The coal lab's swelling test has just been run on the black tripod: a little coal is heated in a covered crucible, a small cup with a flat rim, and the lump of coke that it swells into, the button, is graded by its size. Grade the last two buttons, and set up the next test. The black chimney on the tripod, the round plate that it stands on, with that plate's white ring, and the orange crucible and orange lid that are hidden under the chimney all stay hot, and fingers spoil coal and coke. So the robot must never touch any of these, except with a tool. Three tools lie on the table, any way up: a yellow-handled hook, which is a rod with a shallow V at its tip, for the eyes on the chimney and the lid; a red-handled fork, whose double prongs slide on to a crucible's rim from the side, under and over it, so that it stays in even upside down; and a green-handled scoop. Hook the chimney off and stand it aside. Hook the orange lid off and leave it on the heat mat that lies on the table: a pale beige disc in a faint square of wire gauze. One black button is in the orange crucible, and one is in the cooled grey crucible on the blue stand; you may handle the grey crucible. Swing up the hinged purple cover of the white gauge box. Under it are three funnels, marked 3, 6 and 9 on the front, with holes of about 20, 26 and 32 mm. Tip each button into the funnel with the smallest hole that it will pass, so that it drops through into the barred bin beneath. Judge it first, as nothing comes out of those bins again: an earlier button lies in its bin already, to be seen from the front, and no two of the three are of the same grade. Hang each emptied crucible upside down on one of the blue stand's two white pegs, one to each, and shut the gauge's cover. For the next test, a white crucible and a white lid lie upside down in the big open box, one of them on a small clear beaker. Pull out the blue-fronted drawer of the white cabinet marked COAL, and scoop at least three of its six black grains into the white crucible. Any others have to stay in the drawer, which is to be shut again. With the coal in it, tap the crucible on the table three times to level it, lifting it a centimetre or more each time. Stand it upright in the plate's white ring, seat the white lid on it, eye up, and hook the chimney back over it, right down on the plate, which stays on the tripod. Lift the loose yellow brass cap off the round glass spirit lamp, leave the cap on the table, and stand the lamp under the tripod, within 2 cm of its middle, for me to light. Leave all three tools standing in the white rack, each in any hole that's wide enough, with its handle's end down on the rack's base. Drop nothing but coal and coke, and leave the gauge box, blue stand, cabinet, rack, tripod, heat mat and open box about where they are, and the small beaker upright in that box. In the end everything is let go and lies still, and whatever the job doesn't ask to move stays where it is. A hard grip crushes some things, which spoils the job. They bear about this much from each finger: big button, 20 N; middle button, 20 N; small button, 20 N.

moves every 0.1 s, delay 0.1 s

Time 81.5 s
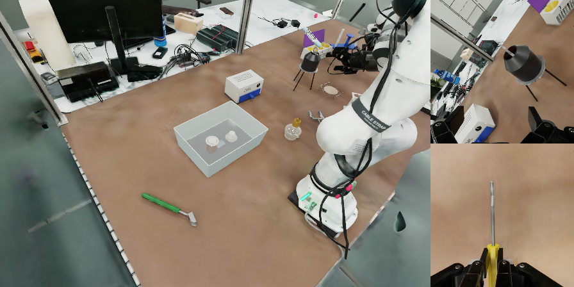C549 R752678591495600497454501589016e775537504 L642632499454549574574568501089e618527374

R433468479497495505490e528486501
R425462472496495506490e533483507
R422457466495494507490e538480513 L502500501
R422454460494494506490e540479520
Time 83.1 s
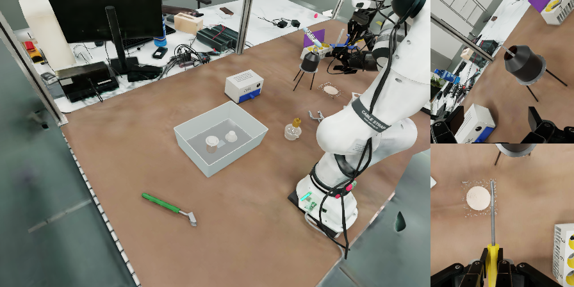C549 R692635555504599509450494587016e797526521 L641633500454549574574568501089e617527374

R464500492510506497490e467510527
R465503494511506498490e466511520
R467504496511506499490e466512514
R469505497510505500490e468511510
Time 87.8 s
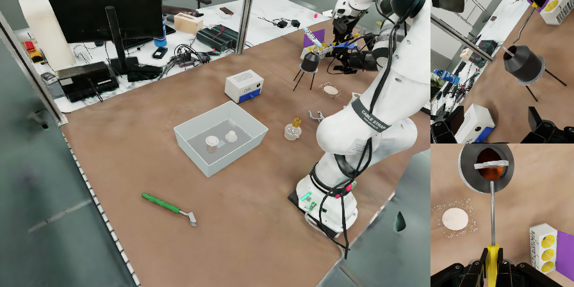C549 R669634549508594532459474587016e777534530 L642633500454549574574568501089e617527375

R497501497
R497501498
R497501498
R497501497
R497501497
R497501497
R497501497
R497501497
R497501498
R498501499
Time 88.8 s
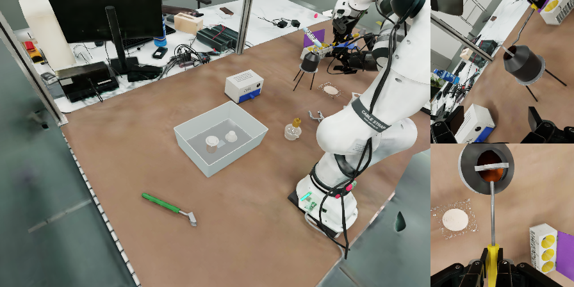C549 R669634548508594532459473587016e776534530 L642633500454549574574568501089e617527375

hold
R500500502
R501500503
R501499502
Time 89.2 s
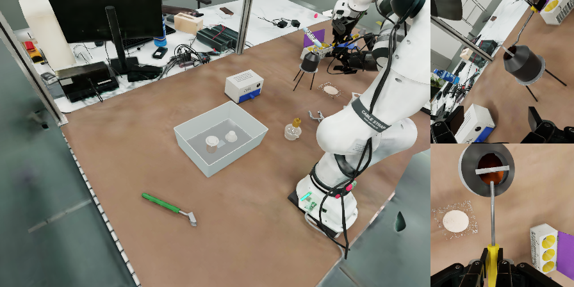C549 R668634548508594533460473588016e775535530 L642633500454549574574568501089e617527375

R501499502
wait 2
R498499501
R496498501500500499490
R496498500
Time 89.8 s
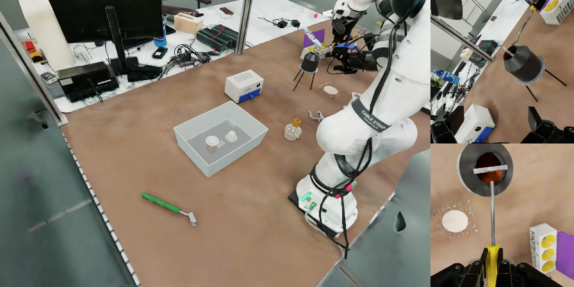C549 R668634549508594533460473588016e775535530 L642633500454549574574568501089e617527375

R497499500
R497501500
hold
hold
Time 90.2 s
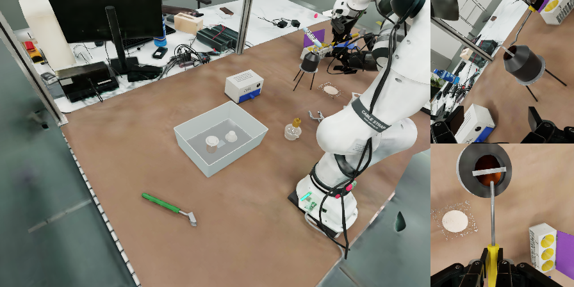C549 R667634548509594533460473588016e774535530 L642633500454549574574568501089e617527375

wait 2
R498499499
R496498498
R494498497
R493498496
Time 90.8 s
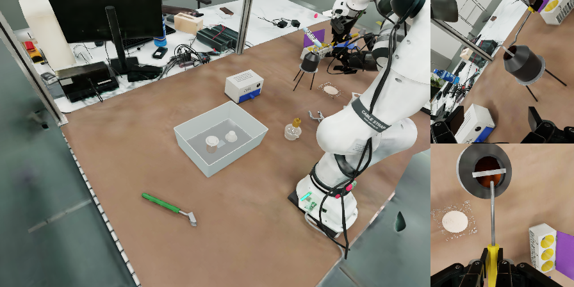C549 R666633548509594533460473588016e773536530 L642633500454549574574568501089e617527375

R492499496
R492499496
R492499496
R492498496
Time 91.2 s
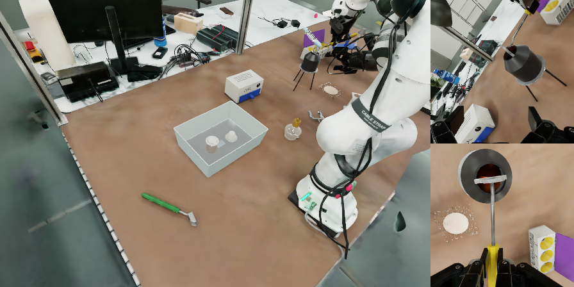C549 R665633547509594533460473587016e772537530 L642633500454549574574568501089e617527375

R492498496
R491498496
R491498496
R491498496
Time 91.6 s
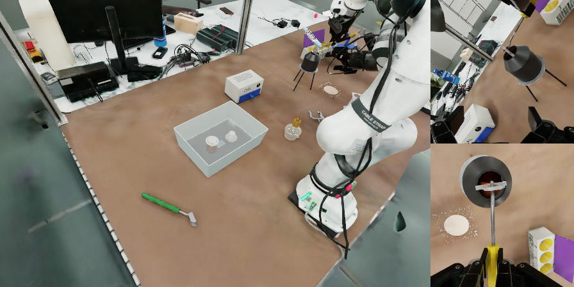C549 R662632546509594533459473587016e770538530 L642633500454549574574568501089e617527375

R494499497
R496500498
R498500499
hold
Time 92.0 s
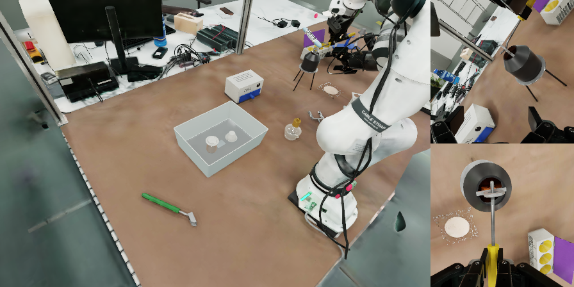C549 R661632545509594533459473587016e769539530 L642633500454549574574567501089e617527375

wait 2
R500498500 L505509511503499497500
R500497500 L509517522506498494500
R501496500 L513524531509497492500
R501495499 L516533541511495491500
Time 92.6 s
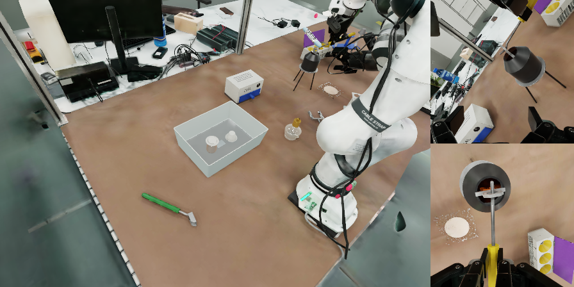C549 R660631545509594533460473588016e769539530 L642633501455549575576566503089e617528376

R501494499 L516541547511494491500
R501493499 L517543548511493491500
R502490499 L509545546510490494500
R502487499 L499543543508486498500
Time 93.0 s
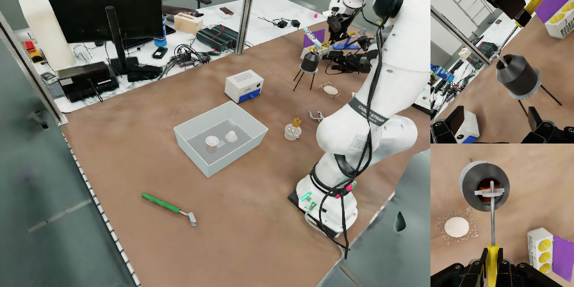C549 R660630545509594533460473588016e769539530 L644640510455546576580558513089e617532389

R502480499 L499533532507489500500
R502475499 L502523524505494500500
R502470498 L506514515505498500500
R503468498 L506506510505499501500
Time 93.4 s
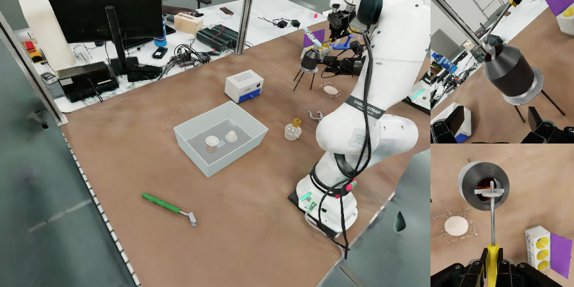C549 R660626546510594534462472588016e769539530 L643649517447546572579557522089e617540402

R504467497 L505502508506500501500
R505467496 L505503507505500501500
R505468495498497500490 L505504506505500501500
R505468495497497499490 L504504506505500501500
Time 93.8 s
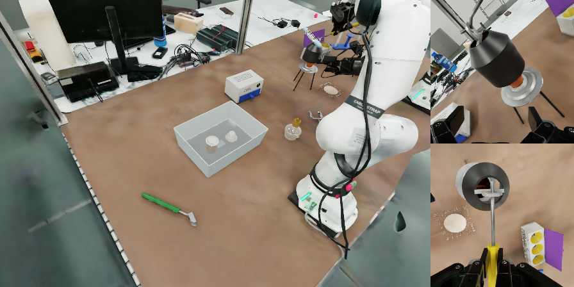C549 R659618546509593535463471588016e769538529 L643649518447545572579557523089e617540403

R505468494497497499490 L504504506505500501500
R505468494497497499490 L504504506505500501500
R499473505496499499490 L504504506505500501500
R494478515496501500490 L504504506505500501500
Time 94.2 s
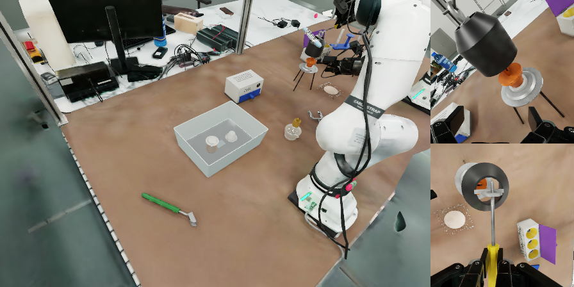C549 R660609547510593536463470588016e770538529 L643648518447545572579557523089e617541403

R489491527496503500490 L504506505504500501500
R483505536496503499490 L504507504
R482514536495503499490 L502506504
R480523536496501499490 L501503504
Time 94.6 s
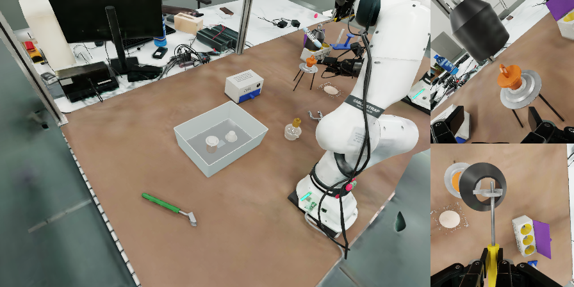C549 R658606554511593535468469590016e768539530 L644649518447542574579557525089e618541404

R480526536496499499490 L500501504
R482524533497498500490 L500500502
R481525533498496500490
R481526533498495501490
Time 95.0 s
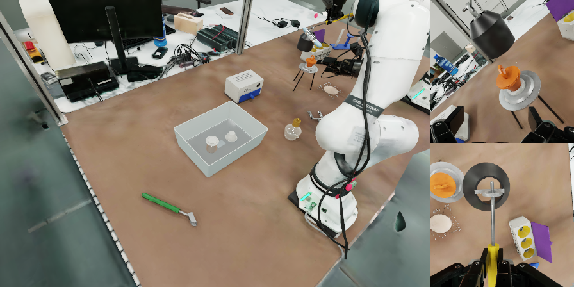C549 R654614565514593533471472591016e761545534 L644649520447542574579556525089e618542405

R482525531498495501490
R483528531498494501490
R483530532498493501490
R484529530498493501490
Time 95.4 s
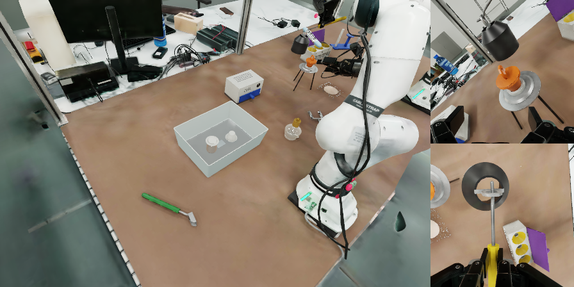C549 R650624575514593534469471591016e757550538 L644649520447542574579556525089e618542405

R485531529498492501490
R485533529498491501490
R486531527498491501490
R487533527497491501490
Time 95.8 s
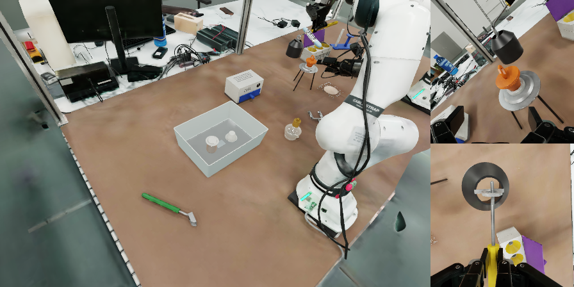C549 R647633582512593534466471590016e754554541 L644650520447542574579556525089e618542405

R487534527497491501490
R487532525498491502490
R489530522498491502490
R490526517498492501490
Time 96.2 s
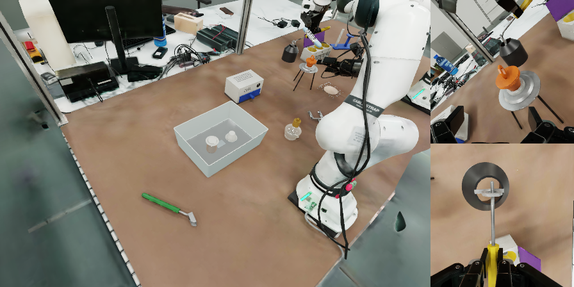C549 R645644589511593534461472588016e752559545 L644650520447542574579556525089e618542405

R493521513498493501490
R494516511498494501490
R494510509498495502490
R495508507498495502490
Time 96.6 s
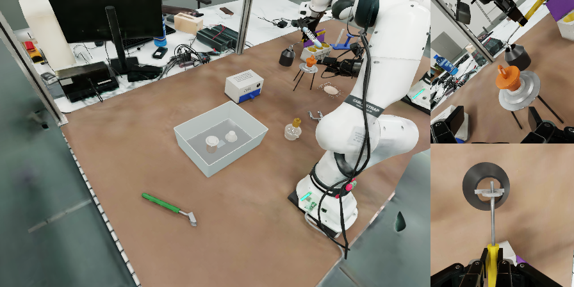C549 R643652592510593535458472587016e750562547 L644650520447542574579556525089e618542405

R495507506498496501490
R496507505498496501490
R497508505498496501490
R496508505499496502490
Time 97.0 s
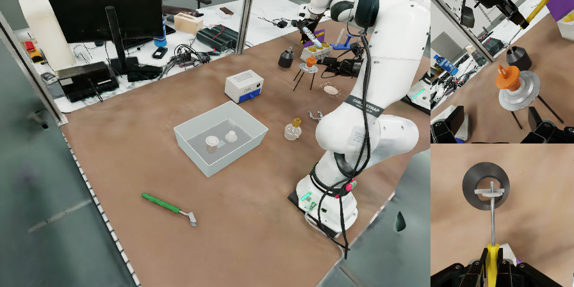C549 R643655592510593534458473586016e750563547 L644650520447542574579556525089e618542405

R496507505499496502490
R497504504499496502490
R498502504498497501490
R499500503498497501490
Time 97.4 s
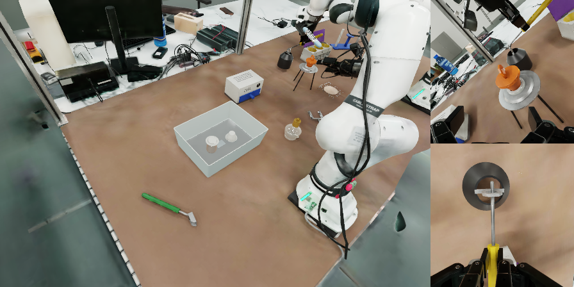C549 R643657593509593535457472586016e749564547 L644650519447542574579556525089e618542405

R499499503498497501490
R499498503498497501490
R499498503498497501490
R499498503498497501490
R499498503498497501490
R499498503498497501490
R499498503498497501490
R499499501
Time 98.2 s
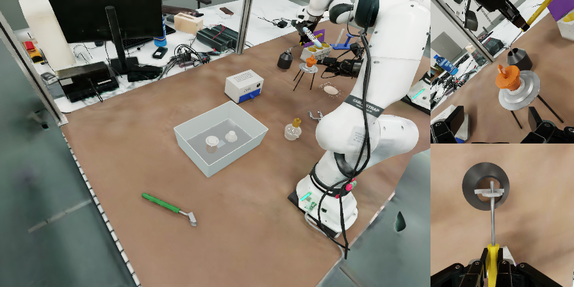C549 R642657593508593535456472586016e749564548 L644650519447542574579556525089e618542405

R500499499
R500499497
R500499496
R500499496
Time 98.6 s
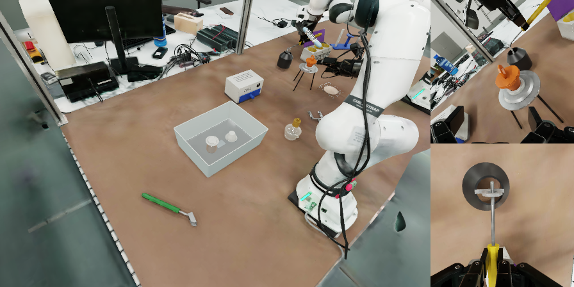C549 R642657595508594534455472585016e749564548 L644650519447542574579556525089e618542405

R500503496
R500506496
R501509496
R501512496
R502514496
R502515497
R502511497
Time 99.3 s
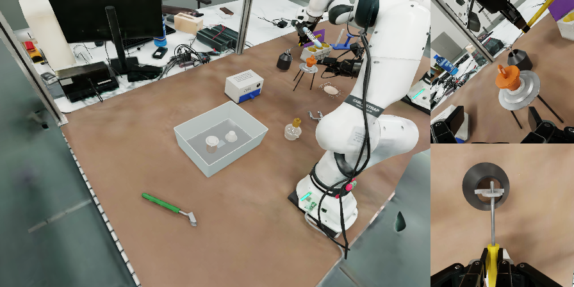C549 R642659594507594534455473585016e749565548 L644650519447542574579556525089e618542405

R502510498
R502509498
R502509499
R502510499
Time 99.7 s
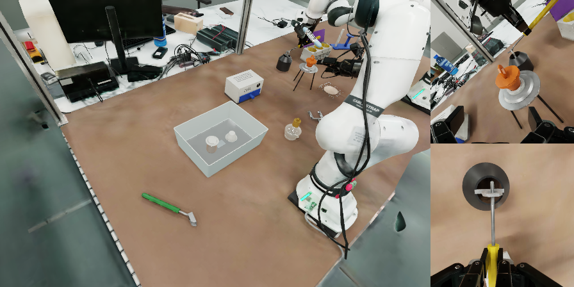C549 R642661594507594533454474585016e749566549 L644650519447542574579556525089e618542405

R502510499
R502510499
R502507499
R502505500
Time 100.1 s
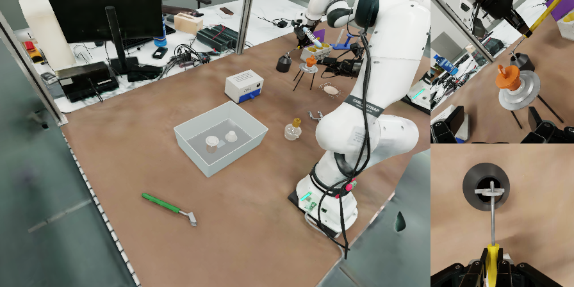C549 R642663594507594533454474585016e748566549 L644650519447542574579556525089e618542405

R503504500
R503504500
R503504500
R503504500
R503504500
R503504500
R502503500
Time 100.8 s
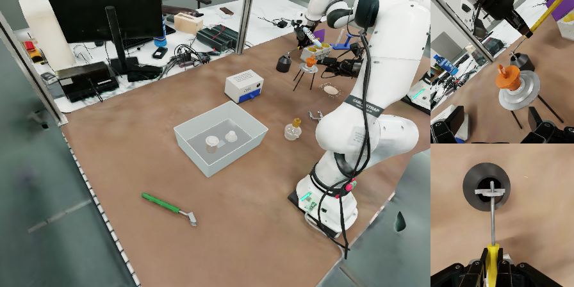C549 R642664594507594533454474585016e748566549 L644650519447542574579556525089e618542405

hold
hold
hold
R500498500
